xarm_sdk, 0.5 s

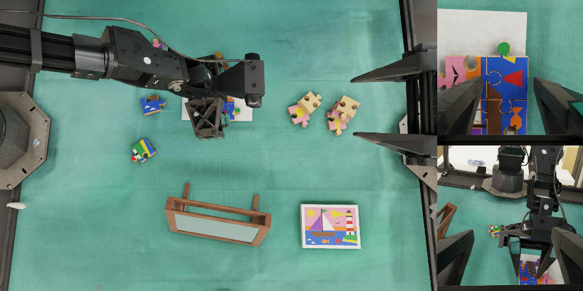R -3 -177 269, -2 100 -5, 99 3 16, 65. L 66 1 32, 1 -38 -93, -100 -3 0, 41. Camera -133 8 664, 19 1 -98, 1 -100 0
right.set_servo_cartesian([-2.6, -176.8, 268.8, 105.6, -80.3, 165.7])
right.set_gripper_position(850)
left.set_servo_cartesian([66.1, 1.2, 31.8, 179.8, -22.2, -88.4])
left.set_gripper_position(544)

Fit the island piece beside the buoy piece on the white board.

right.set_servo_cartesian([-2.5, -176.7, 268.6, 105.8, -80.3, 165.4])
left.set_servo_cartesian([42.8, 47.6, 46.1, 179.4, -22.5, -78.0])
left.set_gripper_position(654)
